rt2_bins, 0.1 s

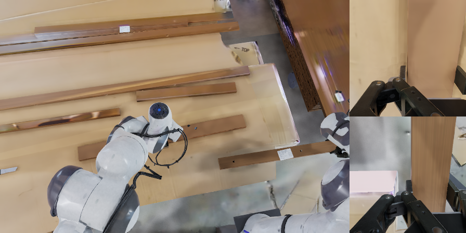R 278 -686 113, 0 0 -100, -100 2 0, 49. L 472 6 17, 1 0 -100, 100 4 1, 67. Camera 97 19 1260, 35 -6 -93, -18 -98 0

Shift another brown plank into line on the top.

0 128 128 128 128 128 128 230 129 127 128 126 128 130 178
